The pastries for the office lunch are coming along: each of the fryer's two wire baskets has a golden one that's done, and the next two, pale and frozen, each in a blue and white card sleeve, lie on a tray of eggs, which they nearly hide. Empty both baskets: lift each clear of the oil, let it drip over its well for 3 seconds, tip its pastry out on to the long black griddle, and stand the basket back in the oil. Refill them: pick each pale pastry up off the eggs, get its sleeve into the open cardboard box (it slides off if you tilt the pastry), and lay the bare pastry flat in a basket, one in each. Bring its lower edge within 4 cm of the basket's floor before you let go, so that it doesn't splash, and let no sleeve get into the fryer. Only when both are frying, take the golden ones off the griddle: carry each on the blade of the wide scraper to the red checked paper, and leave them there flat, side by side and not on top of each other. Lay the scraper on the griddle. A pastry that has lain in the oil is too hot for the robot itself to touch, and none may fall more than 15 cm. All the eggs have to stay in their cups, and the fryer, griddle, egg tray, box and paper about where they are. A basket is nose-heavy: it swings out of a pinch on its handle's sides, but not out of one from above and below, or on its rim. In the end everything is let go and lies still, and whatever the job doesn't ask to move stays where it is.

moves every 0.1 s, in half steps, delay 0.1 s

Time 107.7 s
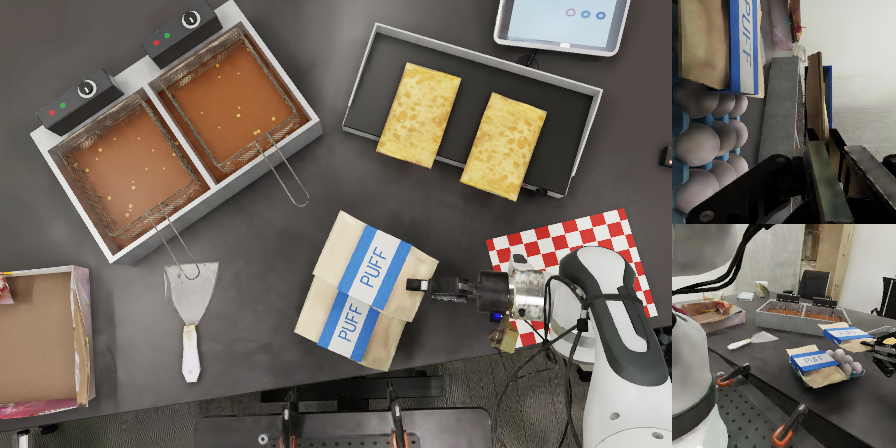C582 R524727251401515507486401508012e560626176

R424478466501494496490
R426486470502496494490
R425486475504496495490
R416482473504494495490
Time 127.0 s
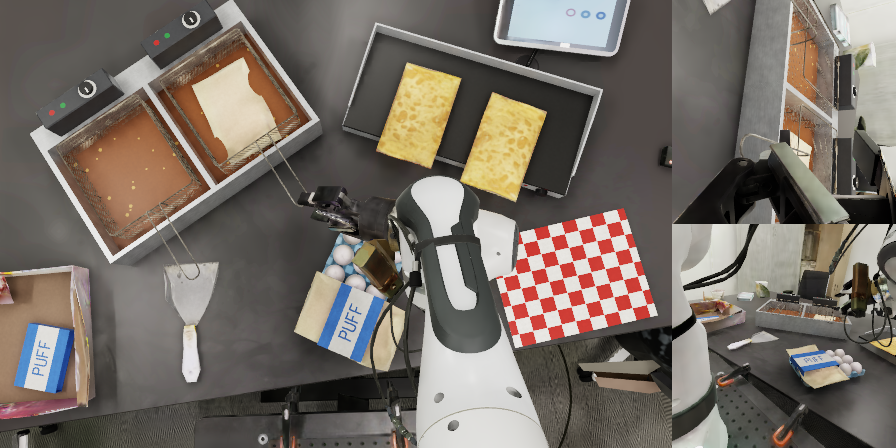C582 R482712284414544524465413535051e525604180

R551494431506490508500
R555498421506488508500
R546498434503488505500
R551502431505488504500
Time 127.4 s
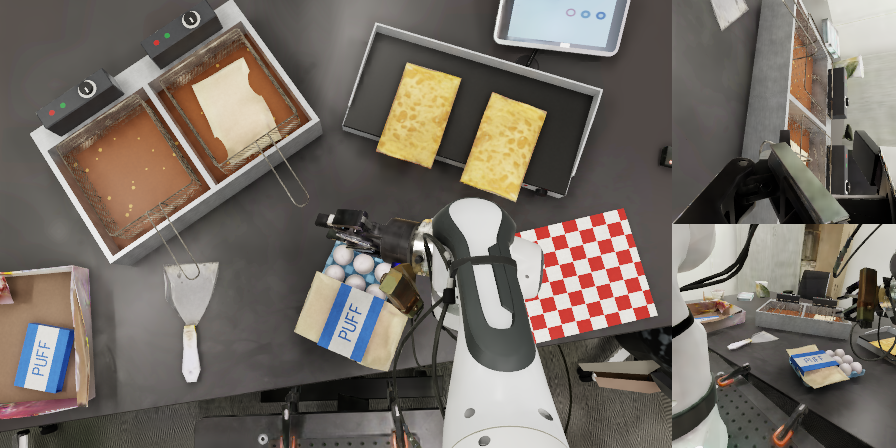C582 R489712276411539523469410531051e528603177

R551504428506486505500
R557508420506486505500
R549506434503488505500
R550510432503488505500
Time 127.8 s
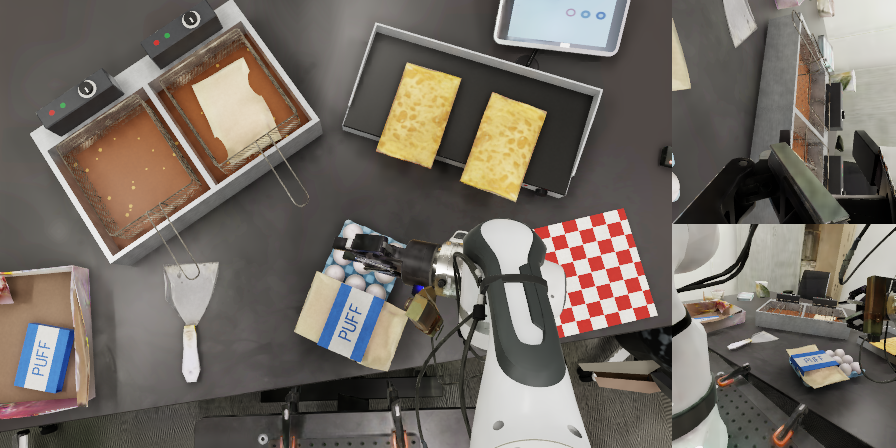C582 R496714266409535520471408527051e531603175

R551512431503488505500
R556518425505486507500
R548516438503488505500
R552520437505488507500
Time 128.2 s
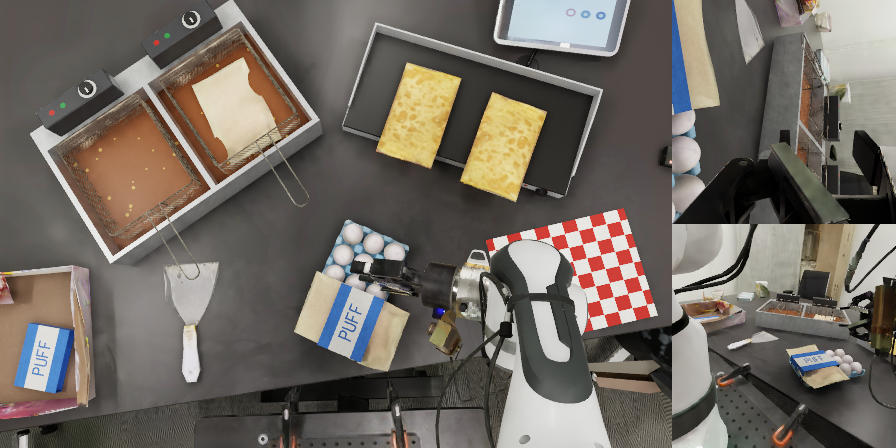C582 R503715257407532517472407523051e534603173

R552526434504486508500
R558530426505486509500
R549526440504488508500
R554526441504488508500
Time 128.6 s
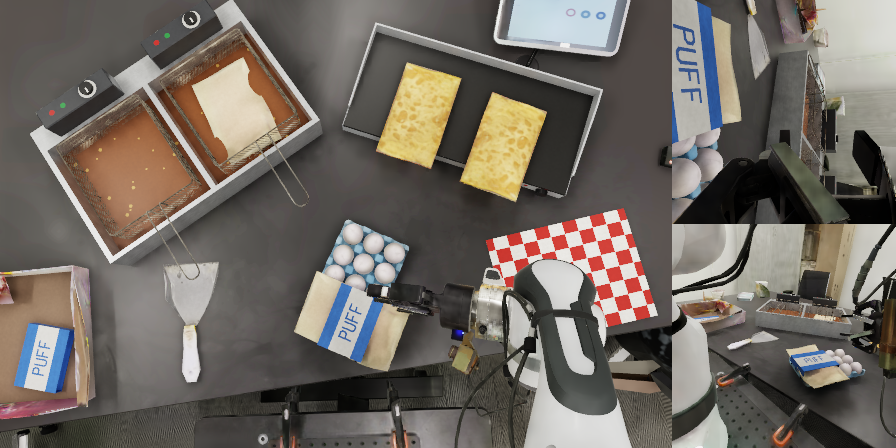C582 R510718247405529515474405519051e538604172

R556526438504486508500
R563528430505484509500
R556524445504488508500
R560526446504488508500
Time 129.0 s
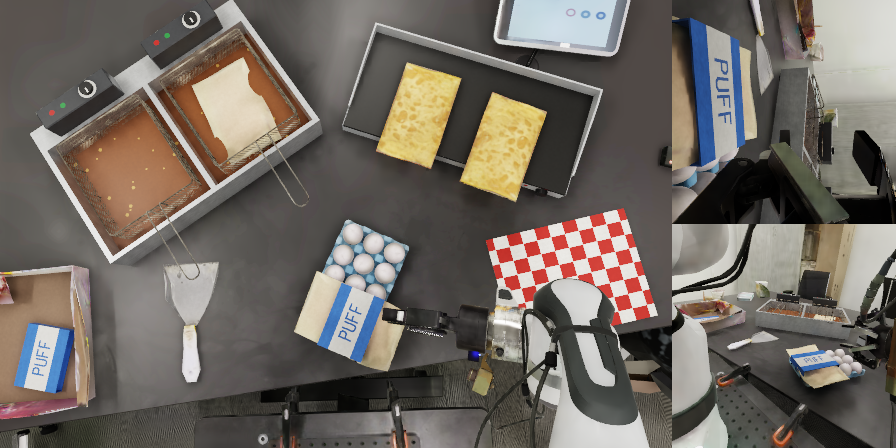C582 R516721237404525512477404515051e543607172

R563530443504486508500
R567534434505484509500
R557528449502486507500
R556540450502488510500
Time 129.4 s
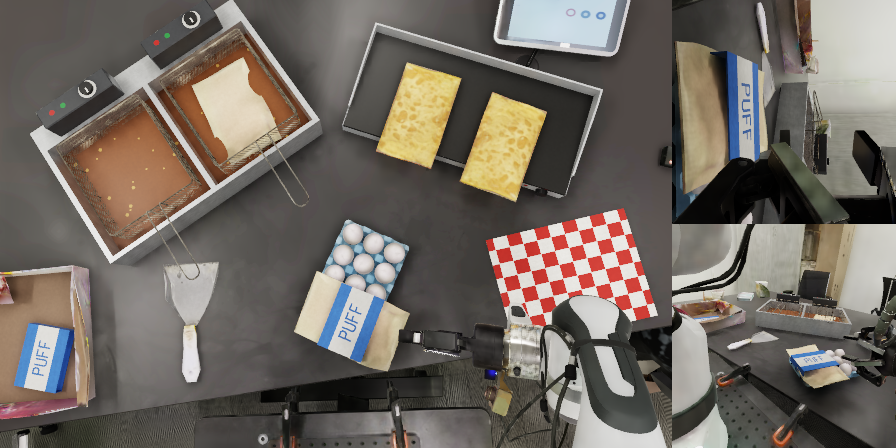C582 R522725229403522509479403511051e548610171

R555550449502486510500
R545546457502488507500
R537560468501488506500
R526568477499490504500
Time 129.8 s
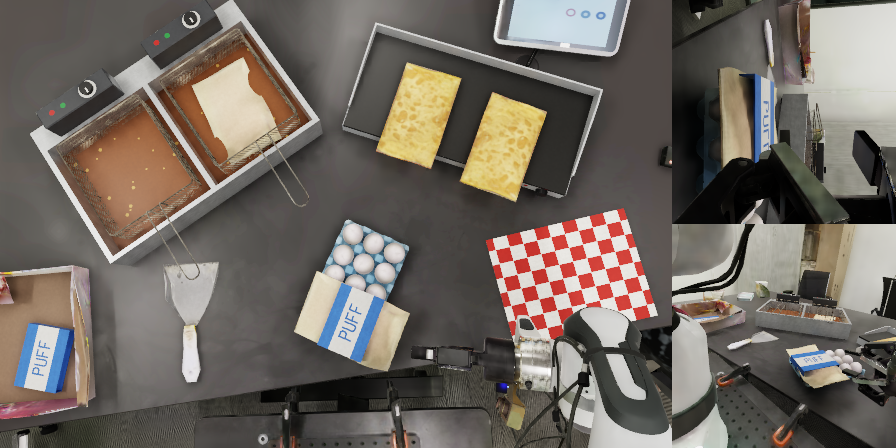C582 R527730222402519506482402508051e553615172

R521560484499490504500
R515562491497492503500
R514560496497492500500
R513558497497492497500
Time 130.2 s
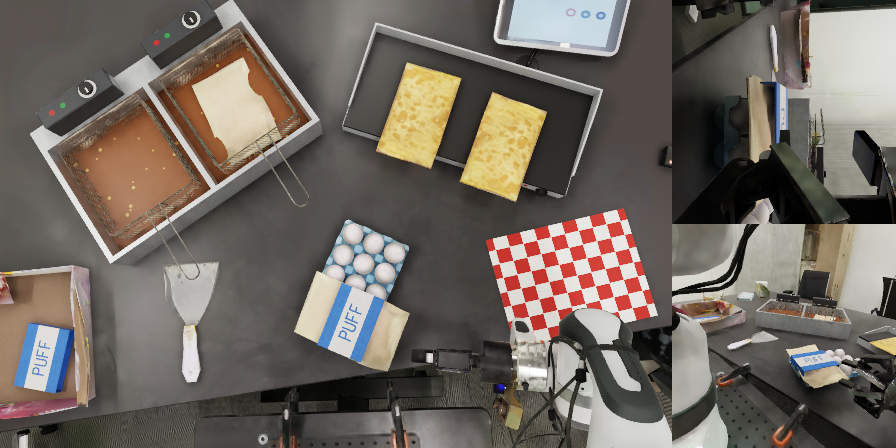C582 R527736220401515505485401507051e558621174

R513556497498492496500
R511550499497492495500
R511546499497492495500
R510542500497492495500
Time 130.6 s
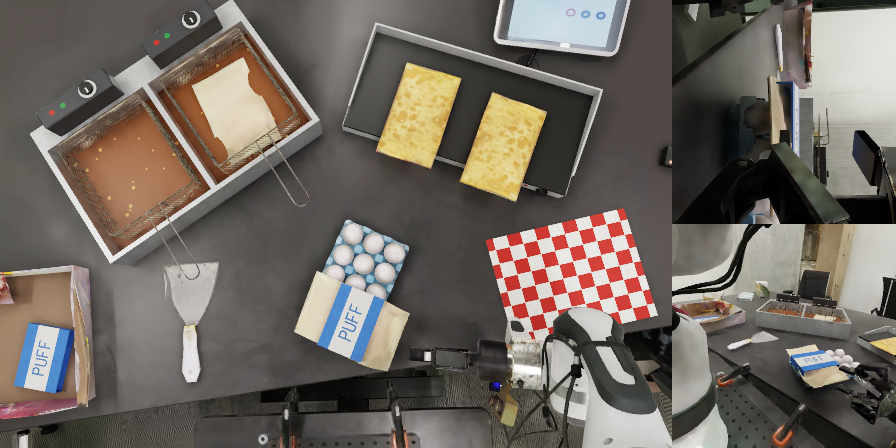C582 R527741220401514506486401506051e560625175

R510542500497492495500
R510542500497492495500
R510540500497492495500
R511534499497492495500
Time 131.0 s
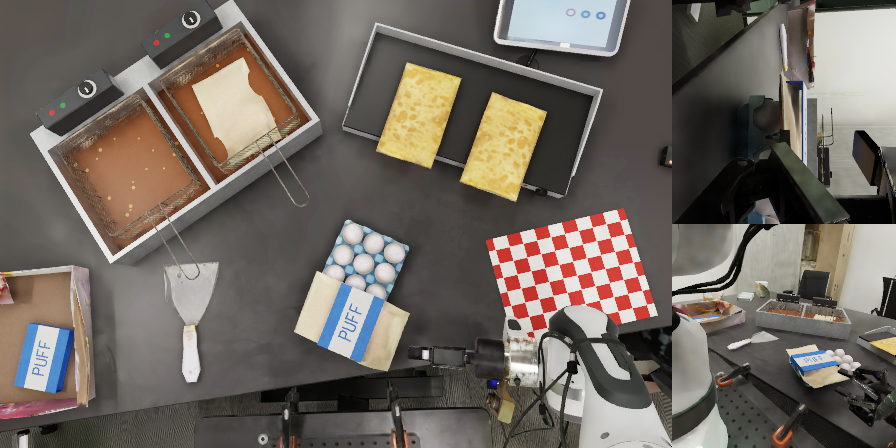C582 R527744221401515505486401507051e561626176

R511530499498492496500
R513526497498494496500
R513524497497494495500
R513524497497494495500
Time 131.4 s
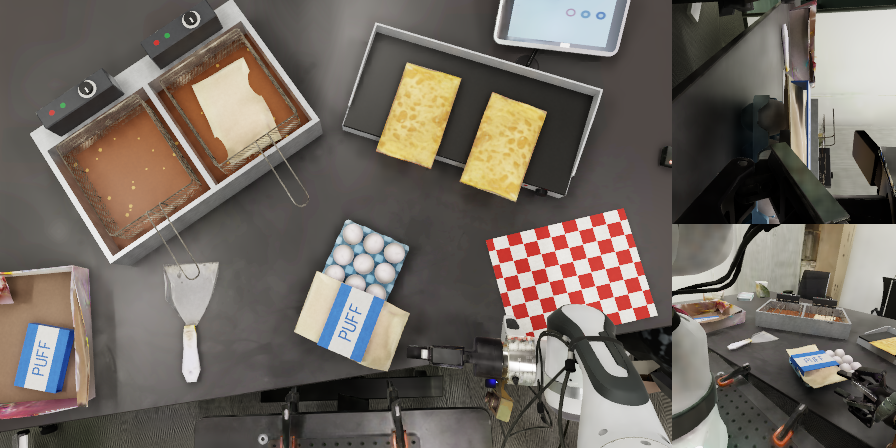C582 R526745221401514505486401506051e561627177

R514522499497494495500
R513520497495494496500
R510516498497494497500
R505510497
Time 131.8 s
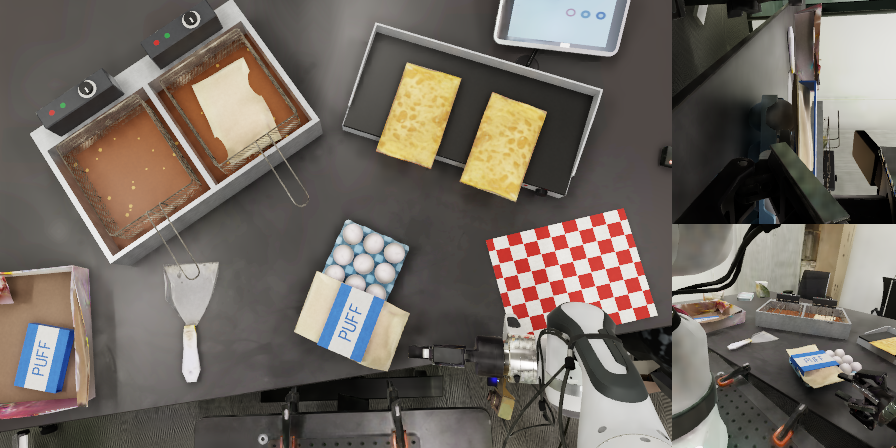C582 R528747221401516503484401506051e561628178

R501504498
hold
R501494498
R501494498
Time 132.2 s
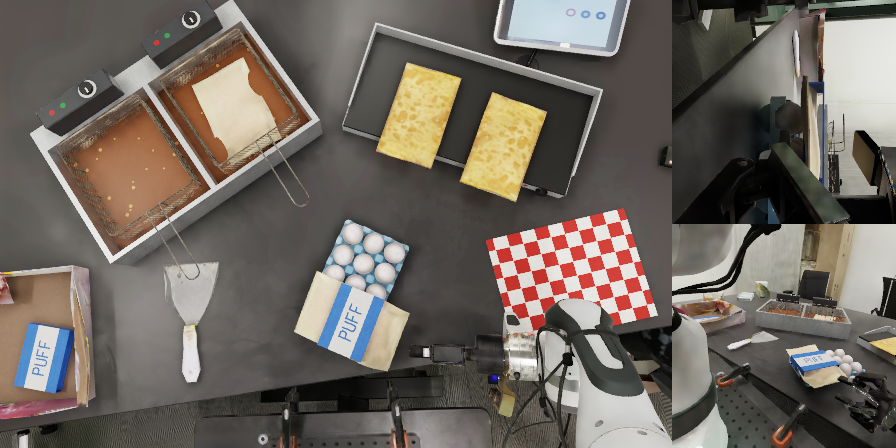C582 R528749221401517502483402507051e561630179

R501494498
R498492499
R498492499
R498492499
R498492499
R498494499
R498494499
R500494500
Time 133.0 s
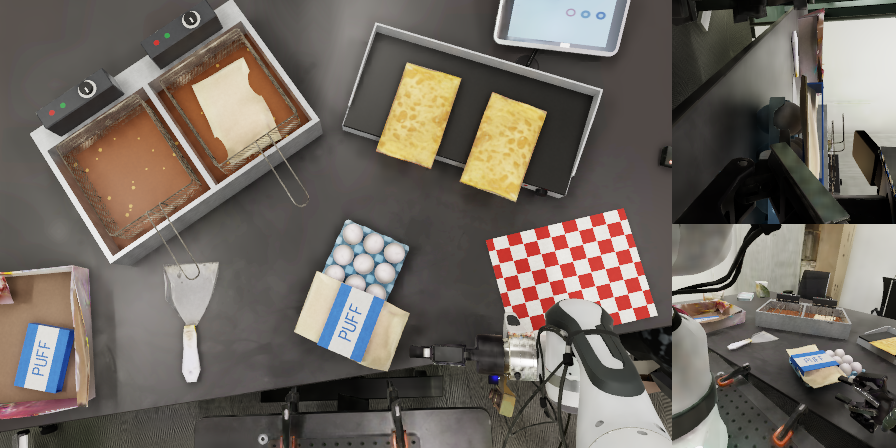C582 R528748220401517502484402507051e561630179

R500496500
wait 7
R486502504
R475504508
R459508515
R449512521
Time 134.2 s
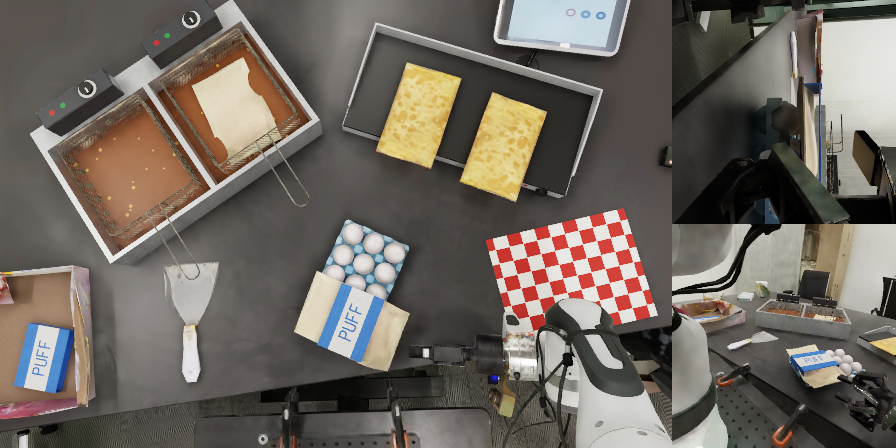C582 R527748220401516501484401507051e561630179

R447516527
R458518525
R465516523
R472516521498504496500
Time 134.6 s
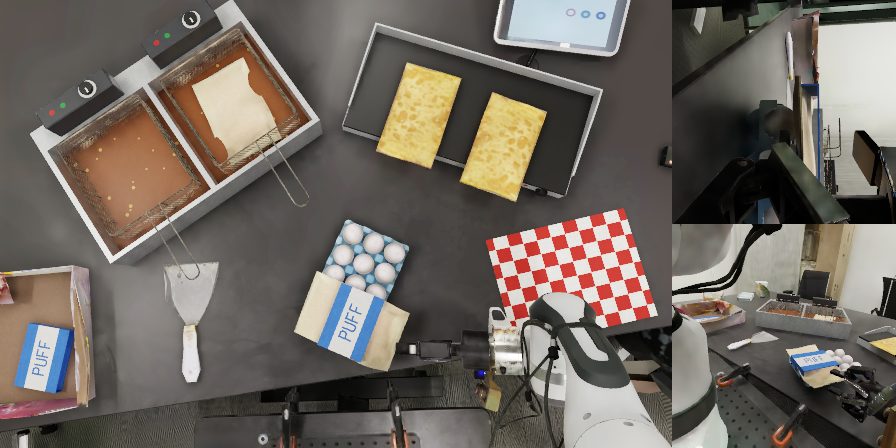C582 R521748222401515500485401507051e560629180

R475514521498506496500
R475514521499506494500
R476514519501504496500
R476514519501504496500
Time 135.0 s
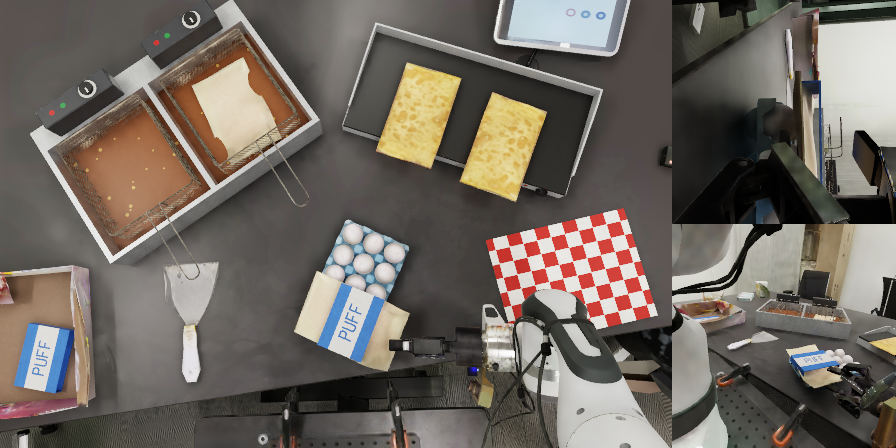C582 R518748223401514500486401507051e559629181

R476512519501504496500
R480512518501504496500
R486512514499504494500
R490512512499504494460
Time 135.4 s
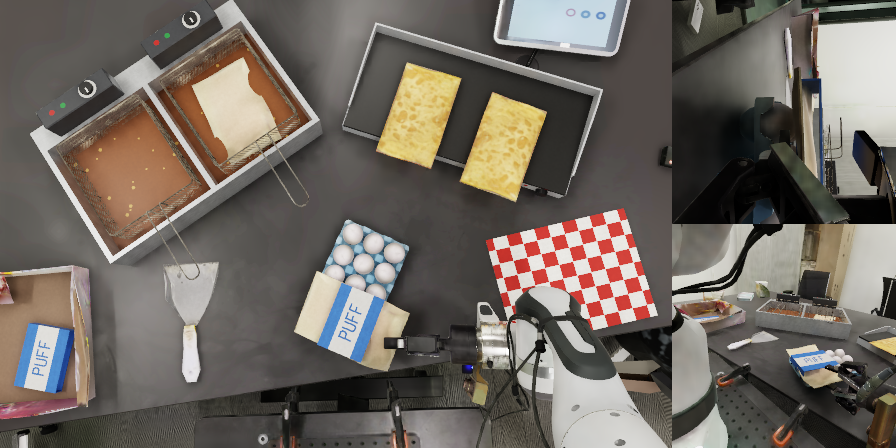C582 R516748224401514500486401507051e559629182

R493512512499504494460
R494512513501506496460
R494510513501506496461
R494508511501504496470
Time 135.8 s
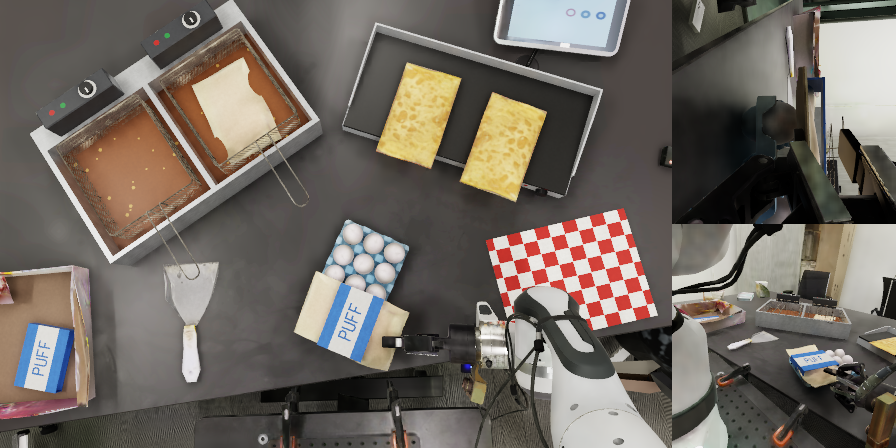C582 R515749225401515501485401507026e558629182

R495504506500502497479
R495502503501500498488
R499500502501500498490
R500500500501500498490
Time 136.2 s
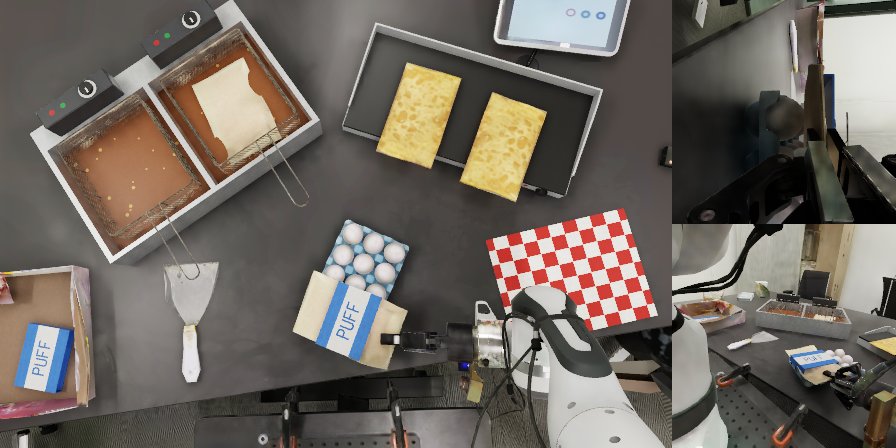C582 R515750226401516502484402508011e558629182

R501500498500500500490
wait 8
R501490498
R501480498
R496446502
R492414504
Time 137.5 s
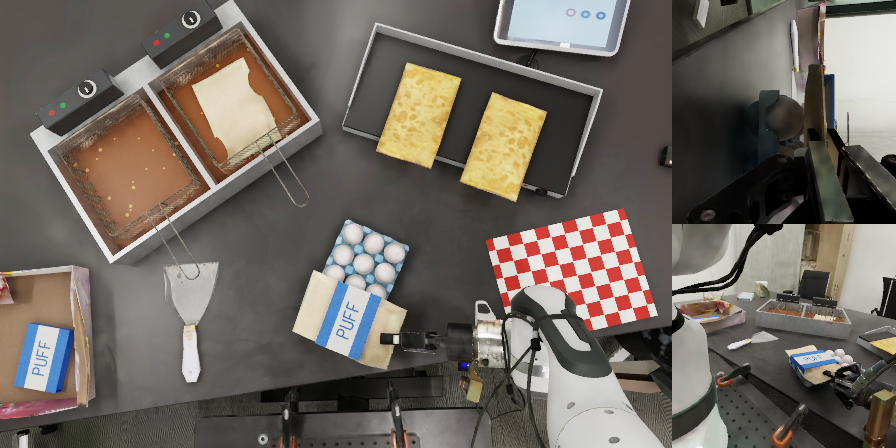C582 R514749226401517502483402508010e557628182

R478382505
R462360505
R439374502499496502491
R421394495
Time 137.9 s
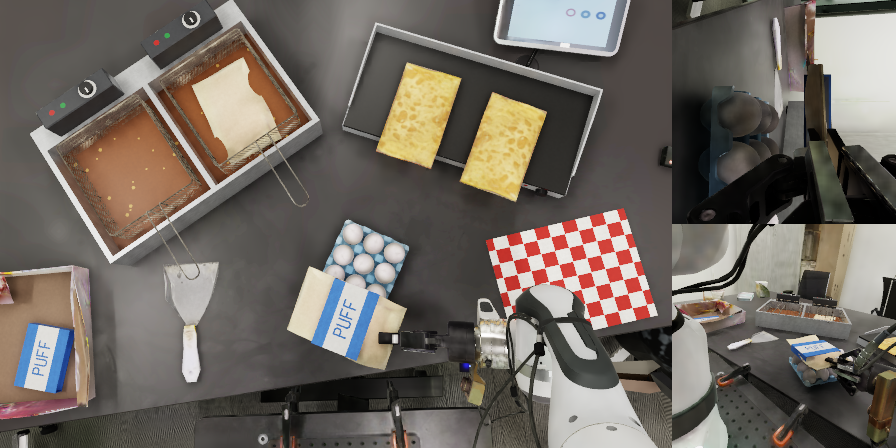C582 R512737228401517502483402507010e552620179

R415420490499494502491
R406438488497494503491
R405452487497494503491
R402460490497494500491
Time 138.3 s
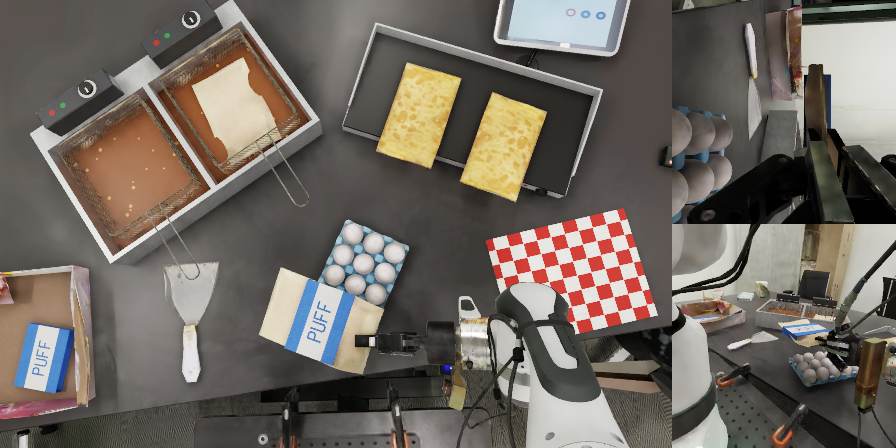C582 R501726227401516499484401505010e544610176

R425470493
R425470493498496499491
R424468495498496499491
R414466494498496499491
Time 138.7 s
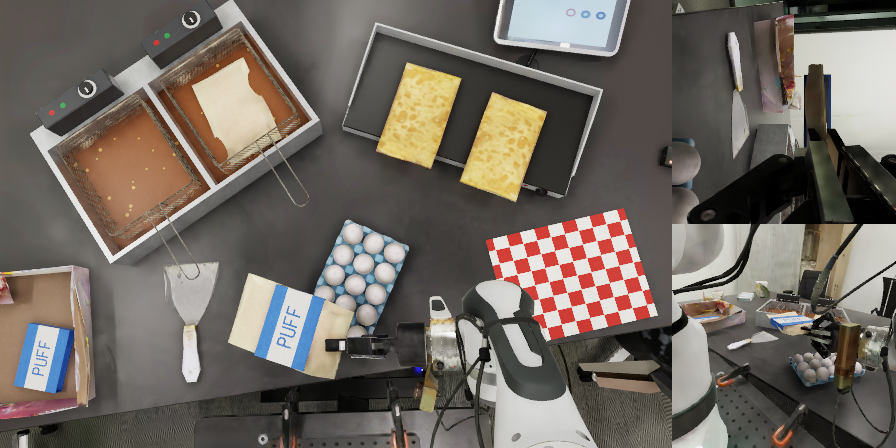C582 R488723225401515496485401506010e538606176

R430472497
R426472496500494497491
R420472497500494497491
R412470497
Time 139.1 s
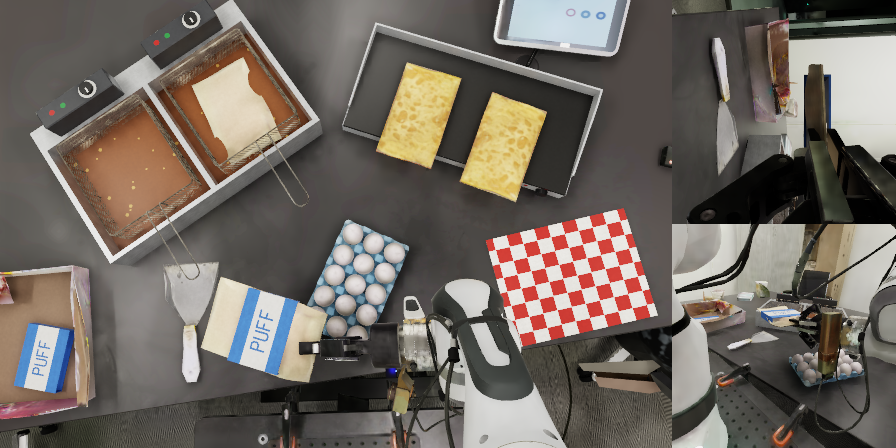C582 R477720224401514494485401505010e532603175

R429474499
R426476496498496496491
R422478498498496496491
R412476497498496496491
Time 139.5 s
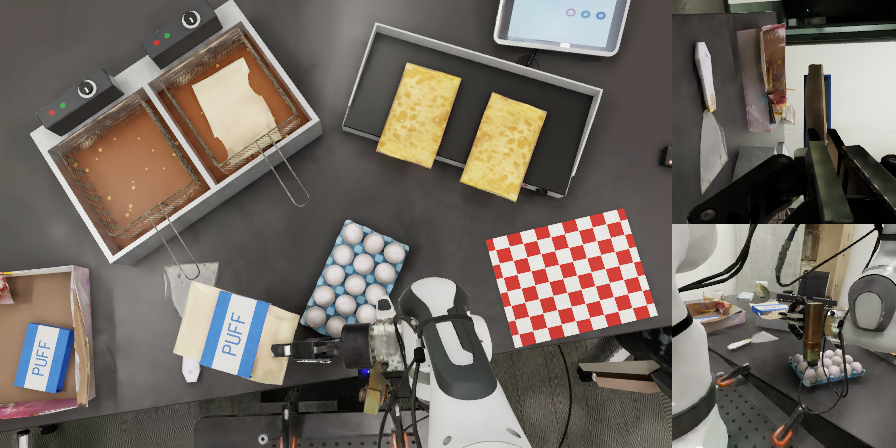C582 R465718223401515492485401505010e527601175

R429480499498496496491
R424482498498494496491
R420482499498496496491
R411482502498496496491
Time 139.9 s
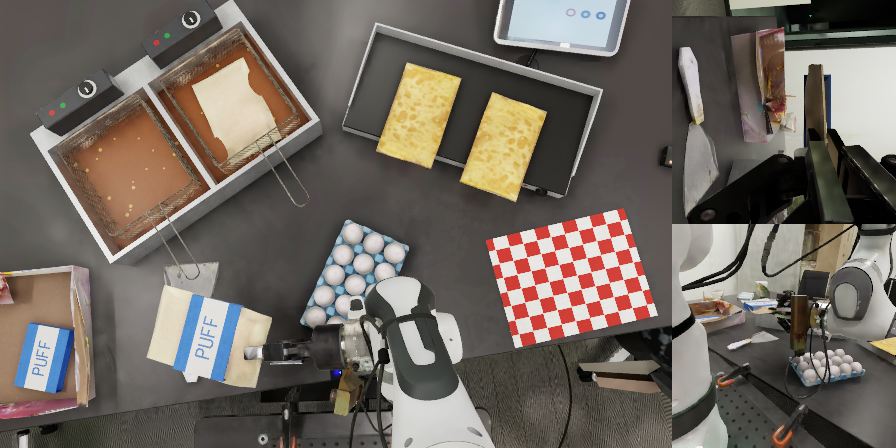C582 R454716222402516490483401505010e521599174

R426484502
R423486499498496496491
R419488501498496496491
R408490502498496496491
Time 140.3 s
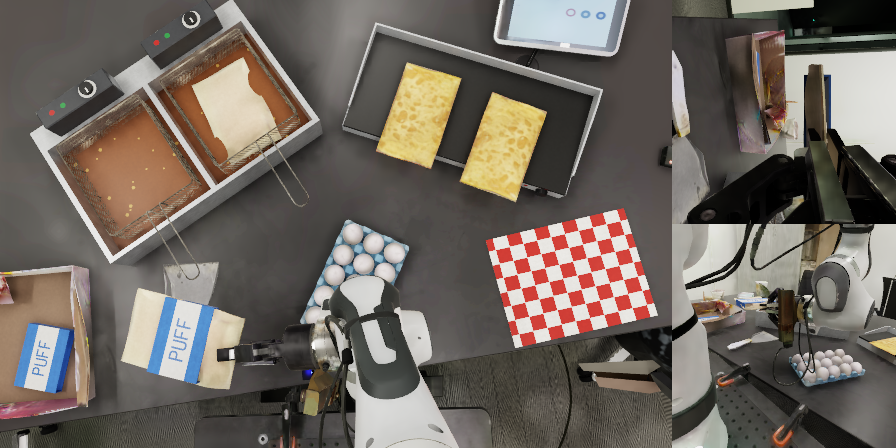C582 R443716222402517488482402505010e517598175

R425490503
R421490502498496496491
R415490506498496496491
R404490507
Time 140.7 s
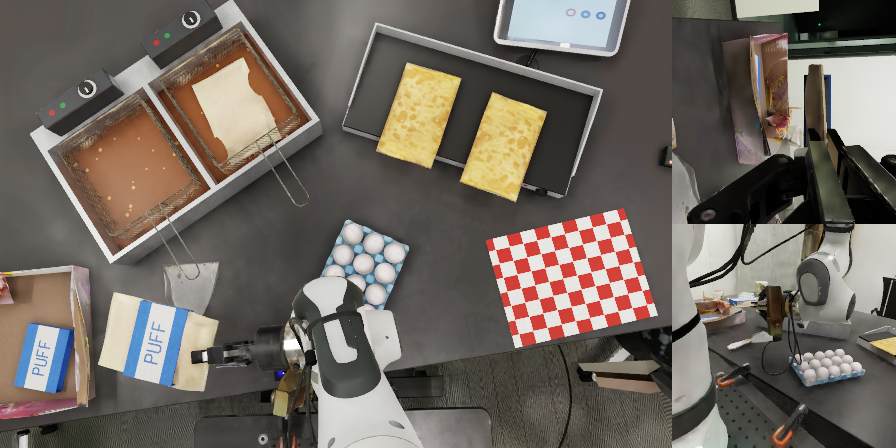C582 R431717220403520486479402505010e513598175

R420490507
R414490510498496499491
R410490515497496497491
R397490519
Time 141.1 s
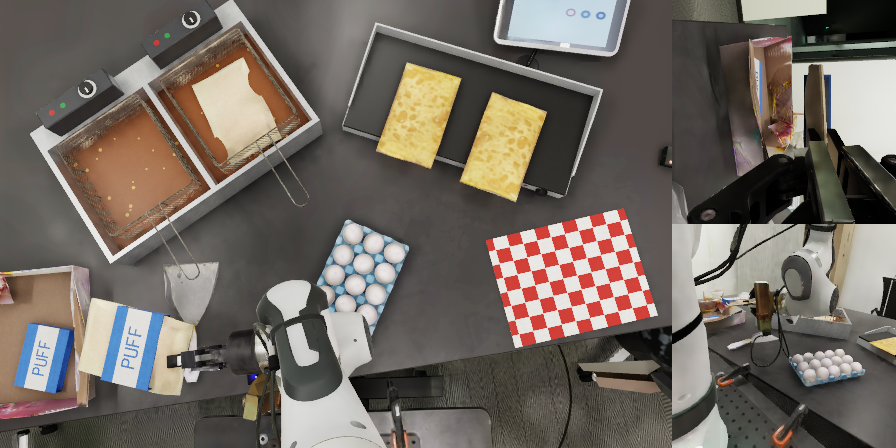C582 R421718218404523485476403504010e508598176

R411490517
R404490517496496502491
R401494517496496502491
R391494519
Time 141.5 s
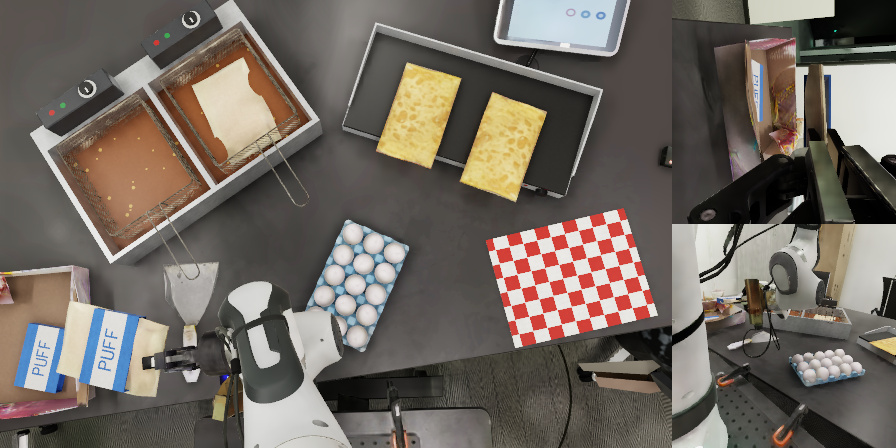C582 R410718217405526483473404504010e504598177

R405492521496498502491
R400492519494498501491
R395490520496498499491
R391490519496498499491
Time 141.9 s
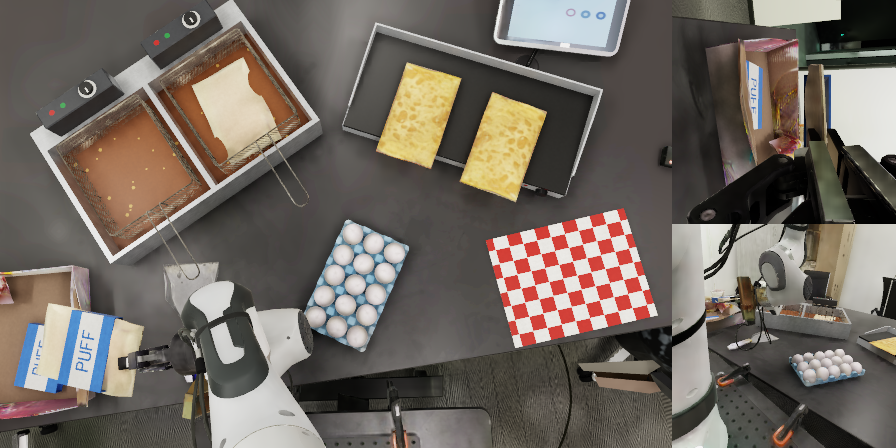C582 R399719217406529481470405504010e501600180

R381486519494498495491
R378484519492498488491
R398482520492498491491
R404476522491500485491
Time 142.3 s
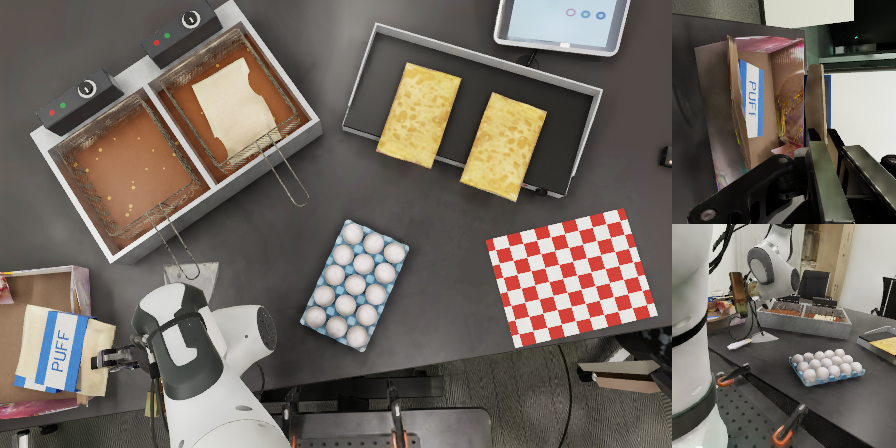C582 R386720217408534479464407505010e496602182

R409474523491500480491
R414472526490500468491
R414466526489498463491
R419462524490500461491
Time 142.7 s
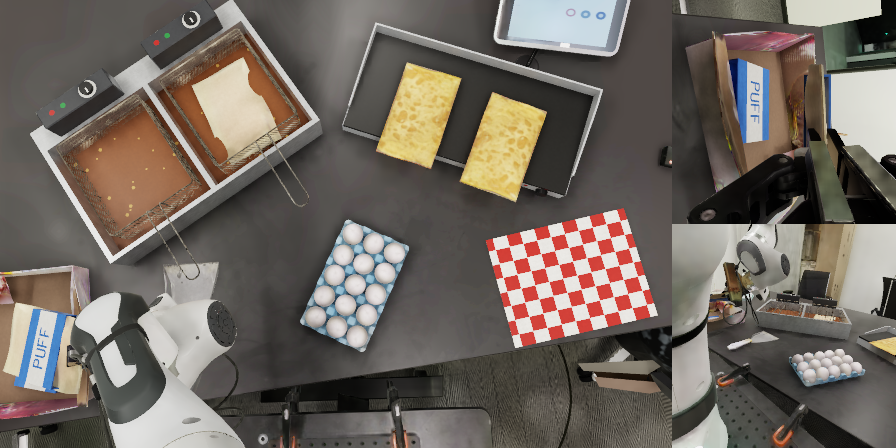C582 R376719218414546478451413508010e491602181

R427460523491500464491
R443464523493502471491
R454468522495502475491
R462474521495502481491
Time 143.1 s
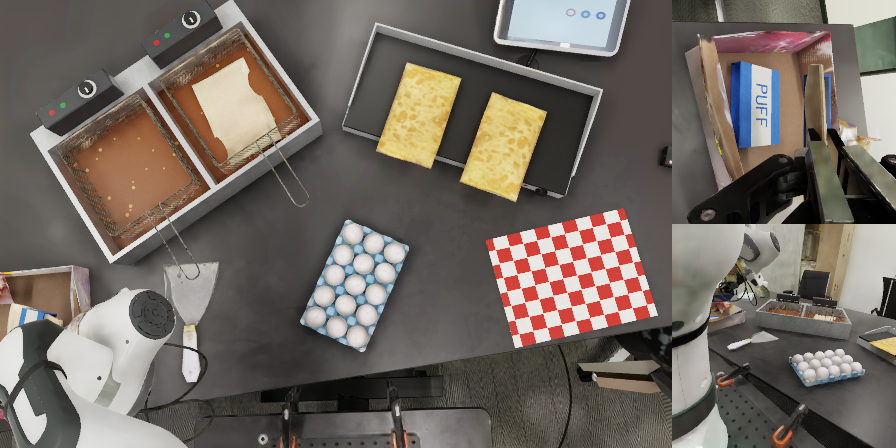C582 R368716219424561475436424510010e485602179

R466478519496502483491
R468478517496502483491
R469480516497502485491
R469478516496502486491
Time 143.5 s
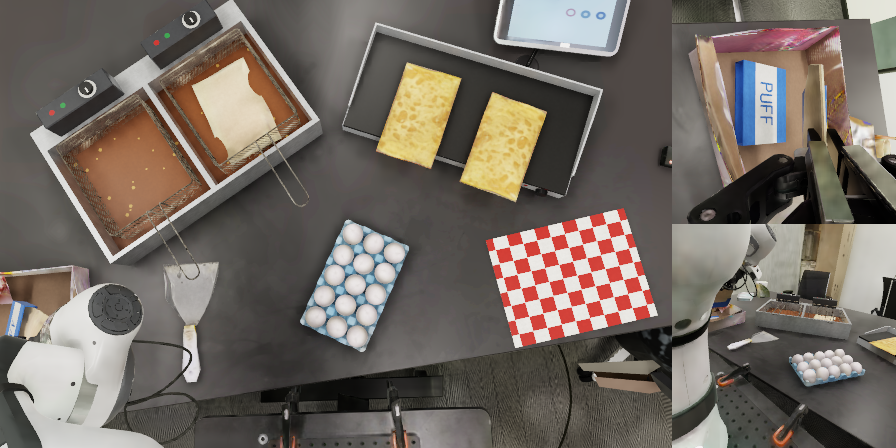C582 R365714220431567474429431512010e483602178

R467478515496502486491
R474480513498500490491
R478484511497500495491
R484486507
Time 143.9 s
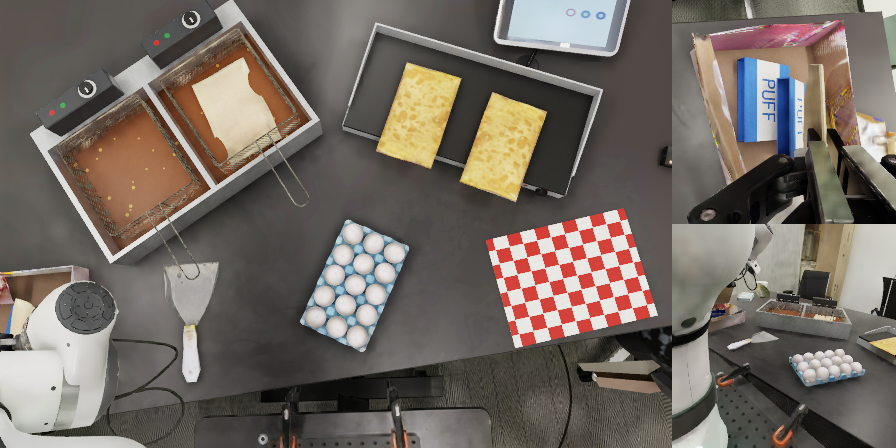C582 R362713221435572475424436513010e481602177

R486490507
R486490507
R486488507
R486490504
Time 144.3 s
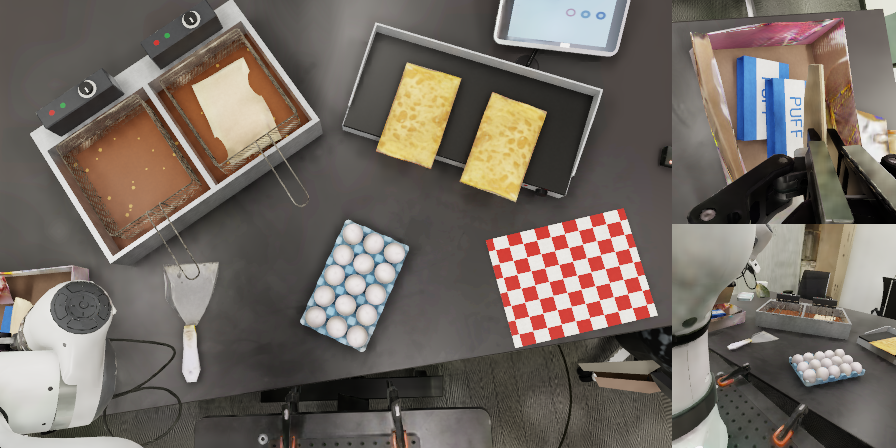C582 R362713222435572475424436513010e480602177

R489494501
R493500499
R496504499
R497506500
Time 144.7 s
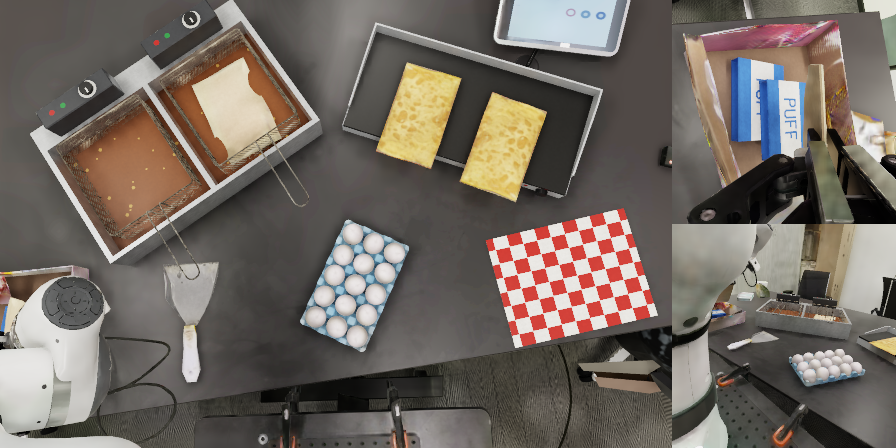C582 R361711222435572474424437514010e480602177

R499504502
hold
hold
hold
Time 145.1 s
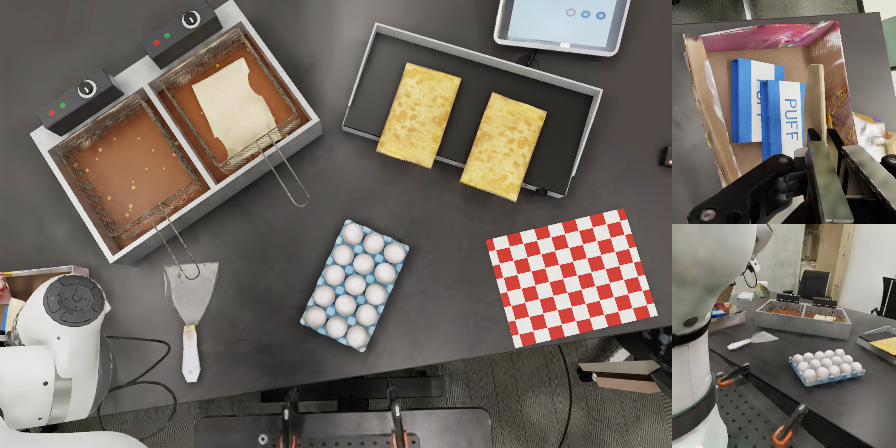C582 R360712222435571473424437514010e480603178

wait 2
R507486504502502504491
R514472509502504507491
R529438524504510514491
R544404538507516524491
R555402553508520522491
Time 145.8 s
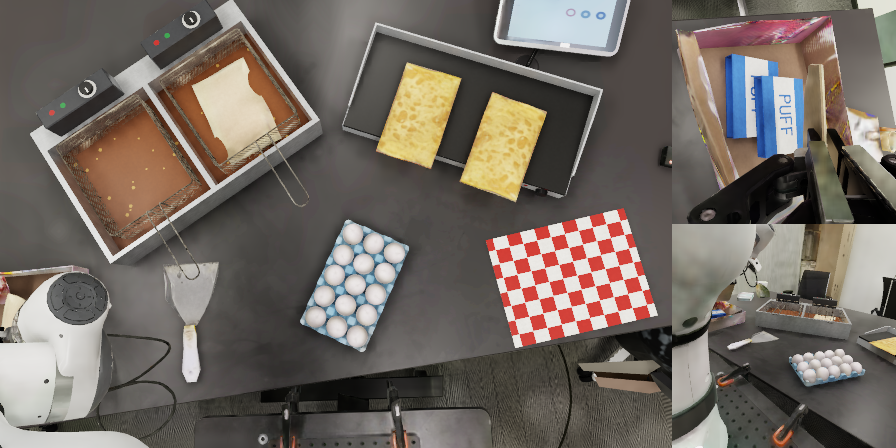C582 R360710224434570474425435515010e480602177

R564416560507522516491
R564440555505522509491
R557466557503524505491
R552482563503526503491
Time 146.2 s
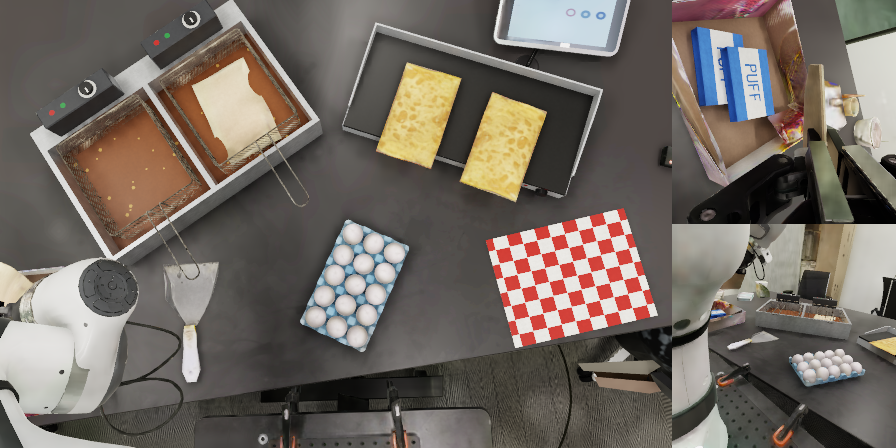C582 R366696236424563485435427522010e486598172

R551492573503528500491
R541498560501524498491
R538494567501526498491
R535490578501530498491
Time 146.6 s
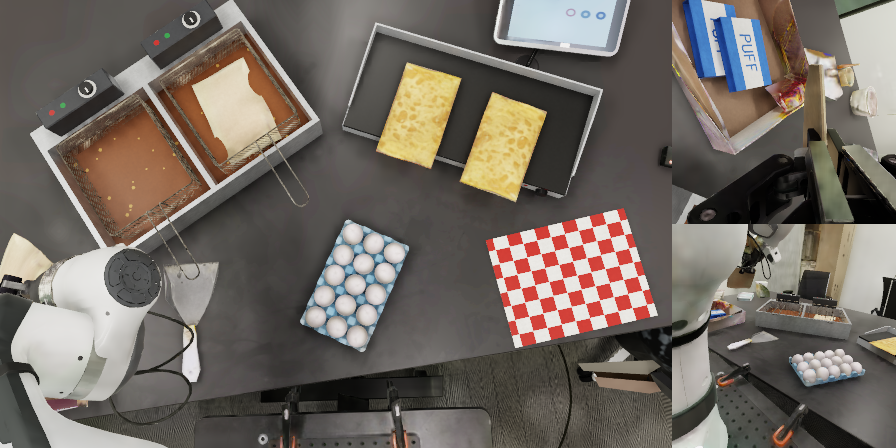C582 R372695246423563492437427528010e487597172

R535488590501534498491
R527492574500528500491
R528494577500528500491
R527498584500530500491
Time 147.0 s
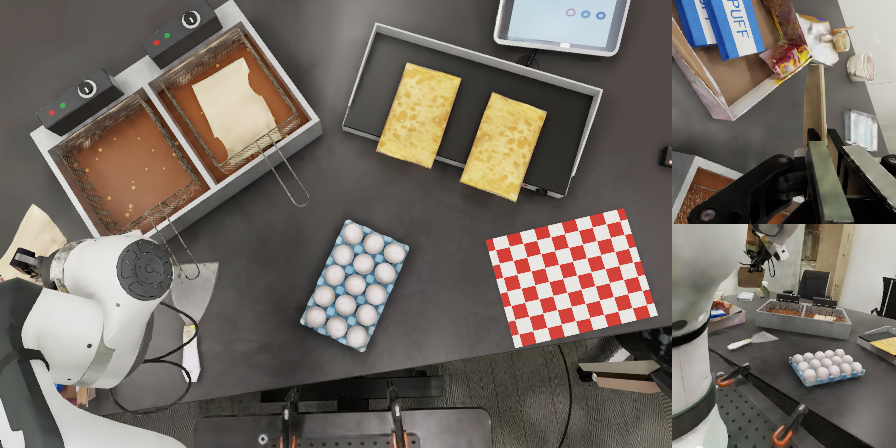C582 R377693256423564502441428536010e488598173

R531500598500532500491
R525502580500526500491
R525504583500526500491
R526506588501528498491
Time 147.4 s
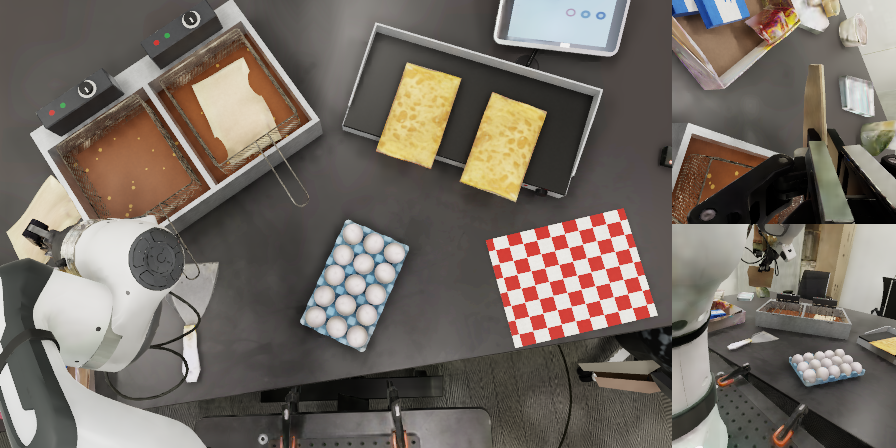C582 R381692267424564511446428543010e488599175

R528506598501530498491
R522506577501524498491
R519518578501524498491
R519530580500526497491
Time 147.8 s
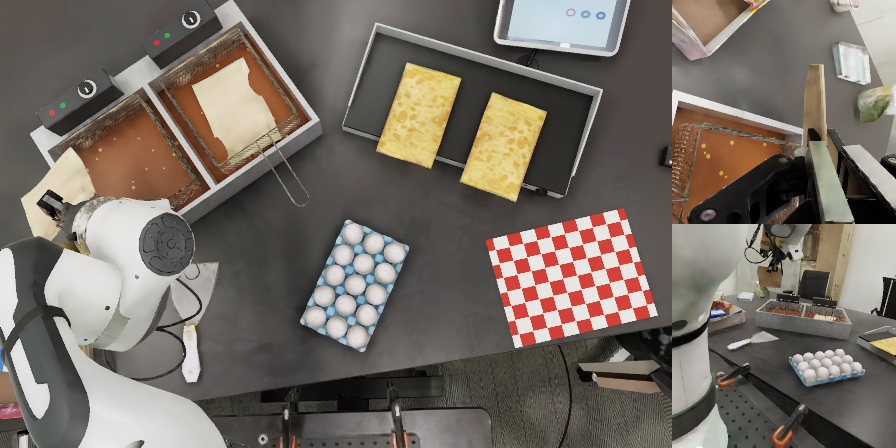C582 R385691279425564519451428549010e488601178

R518534579500524497491
R518552576501522498491
R516566575501520498491
R512572567501518498491
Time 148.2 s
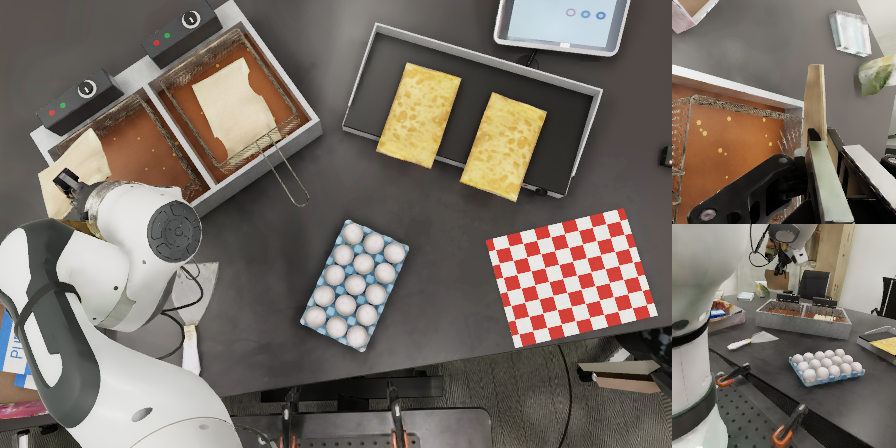C582 R388696288428565525455429554010e487605183

R509582562503514500491
R507588558503512500491
R506576549506510499491
R503576544506510499491
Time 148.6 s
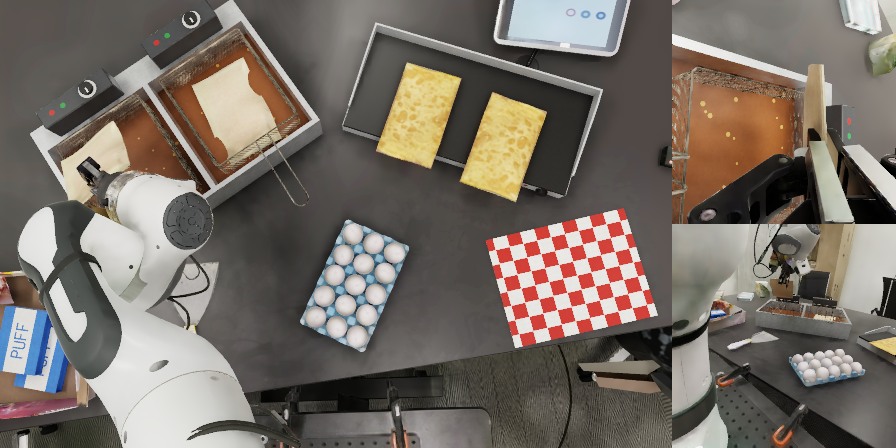C582 R390707295430566528457430557010e486611191

R501568537504508501491
R499560530504508501491
R495552525506506502491
R495542519506506502491
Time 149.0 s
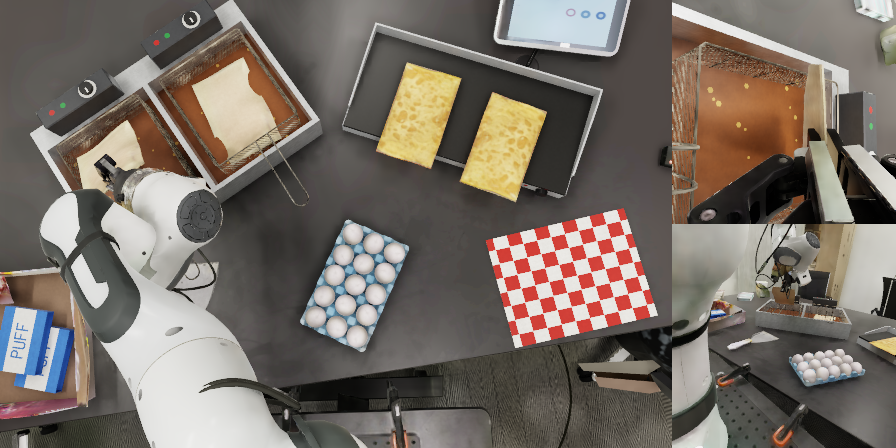C582 R391718299431566529458430558010e484617197

R495534516506506502491
R499528514504506501491
R501522514504506501491
R503518513504506501491
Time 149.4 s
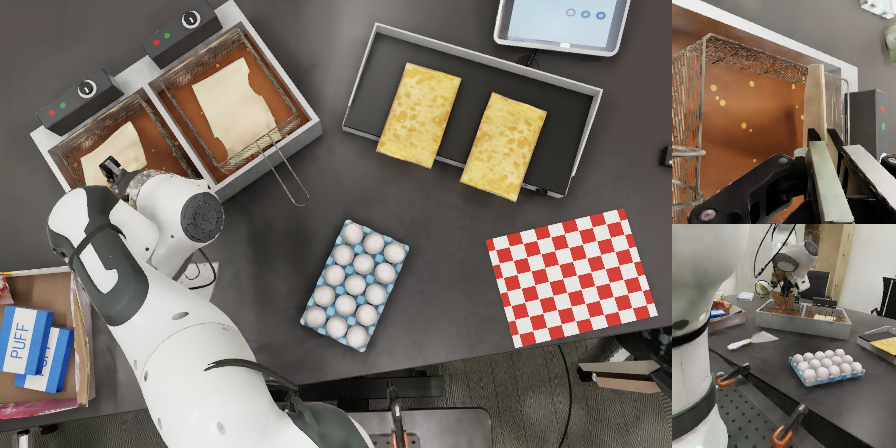C582 R389723300431566530458430558010e484621200

R504518511504504501491
R505518509504504501491
R505518509504504501491
R505514509504506501491
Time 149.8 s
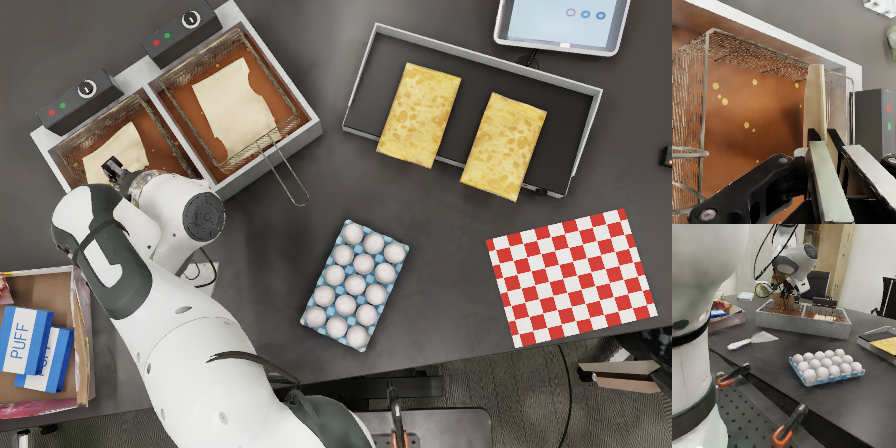C582 R389725300430565530458430558010e483623201

R505508509503506500491
R506504508503506500491
R505502507503506500491
R506502505503506500491
